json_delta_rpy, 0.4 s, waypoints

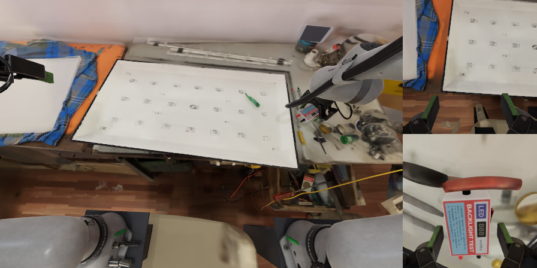R 519 -470 23, -1 0 -100, -84 -55 1, 80. L 347 413 411, 49 2 -87, 2 -100 -2, 91. Camera 69 -1 706, 44 4 -90, 4 -100 -2

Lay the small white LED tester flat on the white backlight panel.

{"right": {"position": {"x": 2.5, "y": 0.1, "z": -6.1}, "rotation": {"roll": 0.0, "pitch": -0.5, "yaw": 0.4}, "grip": 0.39}}
